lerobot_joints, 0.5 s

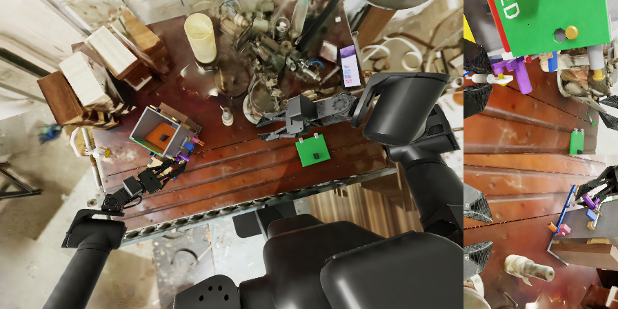R joints -42 -34 34 -136 -49 85 26, 351 24 156, 9 68 -72, 98 -20 -6, 27. L joints -33 103 -78 -104 55 -31 -42, 313 337 89, 31 -78 -54, -93 -36 -1, 12. Camera 288 136 700, 1 1 -100, -25 -97 -1
{"right_j1.pos": -42.1, "right_j2.pos": -34.5, "right_j3.pos": 34.0, "right_j4.pos": -136.3, "right_j5.pos": -49.3, "right_j6.pos": 85.3, "right_j7.pos": 26.3, "right_grip.pos": 29, "left_j1.pos": -33.2, "left_j2.pos": 103.4, "left_j3.pos": -78.3, "left_j4.pos": -103.6, "left_j5.pos": 55.2, "left_j6.pos": -31.2, "left_j7.pos": -42.3, "left_grip.pos": 12}

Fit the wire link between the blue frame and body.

{"right_j1.pos": -42.1, "right_j2.pos": -34.5, "right_j3.pos": 34.0, "right_j4.pos": -136.3, "right_j5.pos": -49.3, "right_j6.pos": 85.3, "right_j7.pos": 26.3, "right_grip.pos": 29, "left_j1.pos": -33.3, "left_j2.pos": 103.1, "left_j3.pos": -77.5, "left_j4.pos": -103.6, "left_j5.pos": 56.4, "left_j6.pos": -29.2, "left_j7.pos": -43.7, "left_grip.pos": 0}
